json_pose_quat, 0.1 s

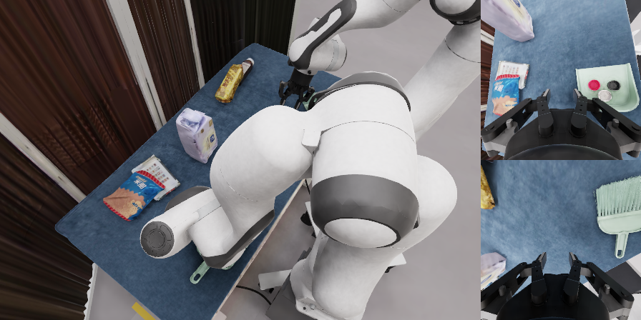R 391 -258 96, 8 30 -95, -78 -57 -24, 50. L 389 348 90, 24 -36 -90, -97 1 -26, 50. Camera 75 522 936, 32 -45 -83, -81 -58 0
{"right": {"position": [0.391, -0.258, 0.096], "rotation": [0.152, -0.886, 0.438, 0.030], "gripper": 0.050}, "left": {"position": [0.389, 0.348, 0.090], "rotation": [0.039, 0.669, -0.709, 0.219], "gripper": 0.050}}

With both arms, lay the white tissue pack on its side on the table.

{"right": {"position": [0.408, -0.246, 0.095], "rotation": [0.173, -0.877, 0.448, 0.034]}, "left": {"position": [0.404, 0.338, 0.090], "rotation": [0.035, 0.662, -0.709, 0.241]}}
